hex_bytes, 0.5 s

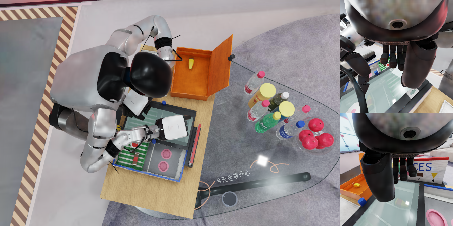R 31 1175 290, 4 93 36, 96 -14 24, 50, tips 7 80 205, -10 182 199, -14 78 131, -32 79 122, -52 87 115. L -124 1169 337, -12 97 20, 78 -3 62, 49, tips -54 -84 192, -71 -184 185, -50 -79 119, -66 -79 108, -83 -83 96. Camera 1457, 0 96 27, 100 0 0

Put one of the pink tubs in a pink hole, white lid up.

86281082281681F82288880080080080080080080080080080080080080080080088179781A7B680091D74E800800800800800800800800800800800800800800800
